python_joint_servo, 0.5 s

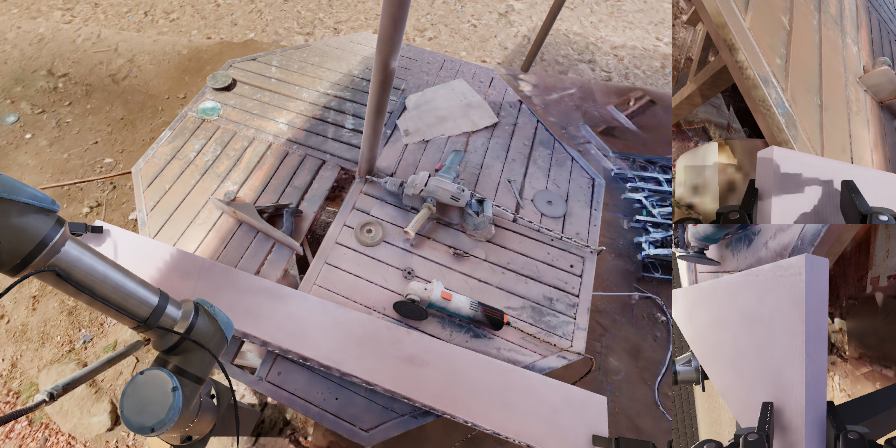R joints -131 -121 -98 -104 123 -65, 316 -560 81, -12 85 -51, 4 -51 -86, 35. L joints 0 -126 -90 -96 57 86, 278 800 64, 57 -56 -60, 5 -71 70, 55. Camera 92 -41 1010, 45 21 -87, 41 -91 0
right.servo_j([-2.284, -2.112, -1.716, -1.812, 2.155, -1.141])
right.gripper.move(0.035)
left.servo_j([0.008, -2.196, -1.568, -1.680, 0.995, 1.504])
left.gripper.move(0.055)

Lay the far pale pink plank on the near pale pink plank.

right.servo_j([-2.288, -2.179, -1.733, -1.750, 2.149, -1.162])
right.gripper.move(0.019)
left.servo_j([0.037, -2.215, -1.603, -1.639, 1.007, 1.536])
left.gripper.move(0.037)
